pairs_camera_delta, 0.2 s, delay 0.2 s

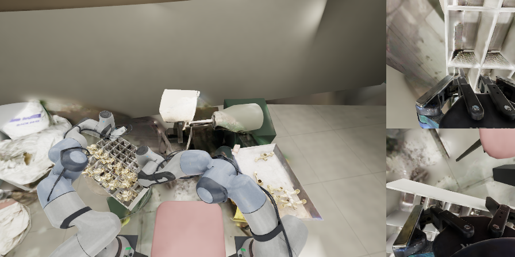R -280 357 1164, -2 70 71, -28 68 -68, 88. L -664 80 1396, -28 50 82, -51 64 -57, 24. Camera 1672, 1 -64 -77

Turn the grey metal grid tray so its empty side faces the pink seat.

R: position x=-22 y=+11 z=-28 rotation rx=-1.6 ry=+4.2 rz=+7.4 | L: position x=+24 y=-19 z=+10 rotation rx=+2.1 ry=+3.1 rz=+1.6 grip=-1
